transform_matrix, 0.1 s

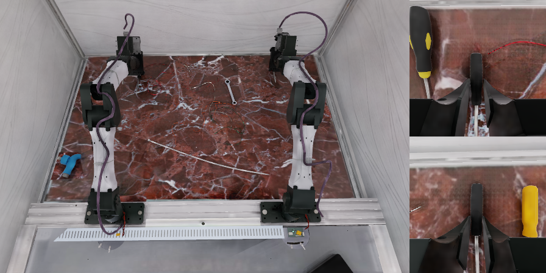R 662 -333 20, 77 -1 -64, -1 -100 1, 18. L 634 288 22, 70 -2 -71, -1 -100 1, 19. Camera -173 -10 904, 47 0 -88, -1 -100 0
right matrix: 0.639 -0.007 0.769 0.662 -0.001 -1.000 -0.009 -0.333 0.769 0.005 -0.639 0.020; gripper: 0.018
left matrix: 0.710 -0.014 0.704 0.634 0.000 -1.000 -0.019 0.288 0.704 0.014 -0.710 0.022; gripper: 0.019

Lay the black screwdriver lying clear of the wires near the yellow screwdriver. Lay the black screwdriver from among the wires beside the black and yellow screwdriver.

right matrix: 0.634 0.005 0.773 0.663 0.001 -1.000 0.006 -0.332 0.773 -0.003 -0.634 0.022; gripper: 0.047
left matrix: 0.710 0.001 0.704 0.635 0.003 -1.000 -0.001 0.291 0.704 0.002 -0.710 0.024; gripper: 0.058
